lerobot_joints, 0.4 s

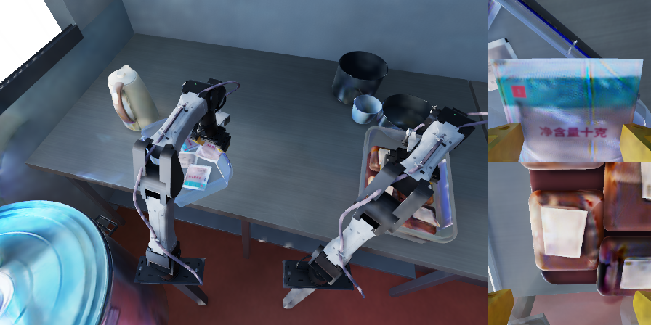R joints -44 104 105 -87 0 -27, 248 -473 198, 5 -5 -100, -29 -96 3, 83. L joints -17 115 112 -85 0 5, 372 117 169, 5 0 -100, -37 -93 -1, 65. Camera -179 -20 890, 56 3 -83, 3 -100 -1
{"right_j1.pos": -44.3, "right_j2.pos": 104.3, "right_j3.pos": 104.9, "right_j4.pos": -86.9, "right_j5.pos": 0.4, "right_j6.pos": -27.1, "right_grip.pos": 88, "left_j1.pos": -17.0, "left_j2.pos": 114.7, "left_j3.pos": 112.4, "left_j4.pos": -85.2, "left_j5.pos": -0.1, "left_j6.pos": 4.8, "left_grip.pos": 70}

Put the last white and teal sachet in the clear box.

{"right_j1.pos": -44.3, "right_j2.pos": 104.3, "right_j3.pos": 104.9, "right_j4.pos": -86.9, "right_j5.pos": 0.4, "right_j6.pos": -27.1, "right_grip.pos": 88, "left_j1.pos": -6.7, "left_j2.pos": 116.0, "left_j3.pos": 116.4, "left_j4.pos": -85.3, "left_j5.pos": 0.2, "left_j6.pos": 9.7, "left_grip.pos": 65}
